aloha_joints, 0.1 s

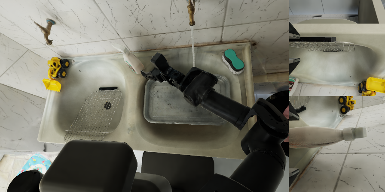R joints -42 -34 66 -94 -52 14 0, 527 48 113, 55 77 -31, 81 -59 -4, 81. L joints 121 43 34 -135 143 -10 -36, 79 427 77, 83 0 -56, 56 2 83, 35. Camera 145 -196 867, 27 30 -91, 8 -95 -29
[2.111, 0.746, 0.588, -2.354, 2.487, -0.175, -0.620, 0.33, -0.729, -0.586, 1.151, -1.646, -0.907, 0.237, 0.007, 0.76]

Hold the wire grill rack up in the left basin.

[2.075, 0.762, 0.553, -2.330, 2.479, -0.186, -0.647, 0.32, -0.728, -0.692, 1.128, -1.753, -0.973, 0.311, -0.029, 0.77]
